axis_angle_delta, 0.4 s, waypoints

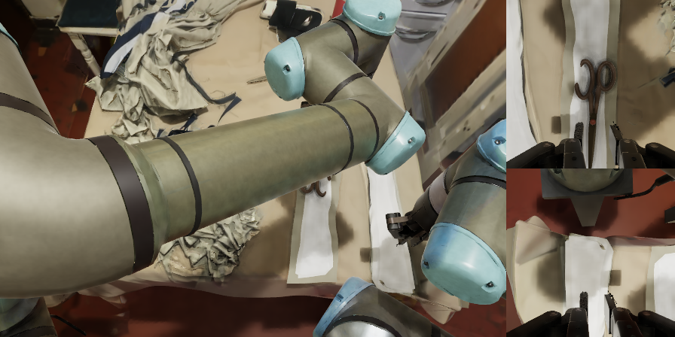R 230 -299 127, 0 0 -100, 5 100 0, 19. L 455 -179 124, 0 0 -100, 17 99 0, 29. Camera 41 -2 751, 47 -3 -88, -3 -100 2

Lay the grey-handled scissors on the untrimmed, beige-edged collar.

done
